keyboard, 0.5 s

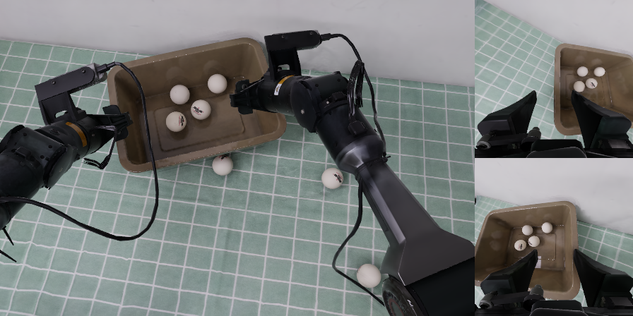R 34 618 381, -31 80 52, 94 19 28, 62. L -233 616 313, 3 81 59, 94 -22 26, 62. Camera 753, -1 93 38, 100 1 0

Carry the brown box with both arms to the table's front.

R> d17 f3 w9 k1 e1 L> d4 f2 w3
